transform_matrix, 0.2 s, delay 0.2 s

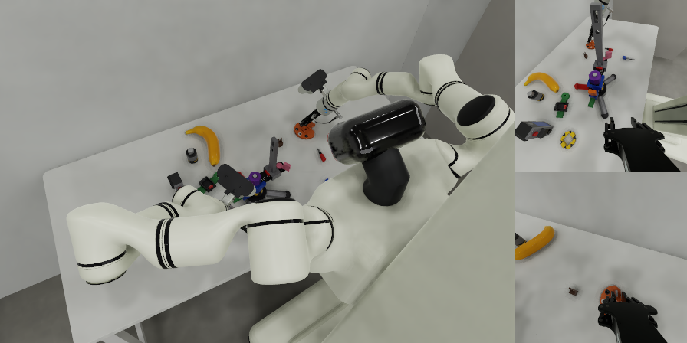R 508 -229 40, 45 13 -88, 28 -96 0, 19. L 230 162 117, 15 -40 -91, -94 -35 0, 44. Camera -176 348 1035, 48 -27 -83, -49 -87 0
right matrix: 0.844 0.283 0.455 0.508 0.251 -0.959 0.130 -0.229 0.473 0.004 -0.881 0.040; gripper: 0.019
left matrix: 0.314 -0.937 0.152 0.230 -0.849 -0.349 -0.397 0.162 0.425 -0.004 -0.905 0.117; gripper: 0.044

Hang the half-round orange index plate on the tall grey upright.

right matrix: 0.845 0.281 0.456 0.512 0.248 -0.960 0.132 -0.226 0.474 0.002 -0.880 0.033; gripper: 0.020
left matrix: 0.316 -0.936 0.152 0.230 -0.848 -0.351 -0.397 0.162 0.425 -0.003 -0.905 0.117
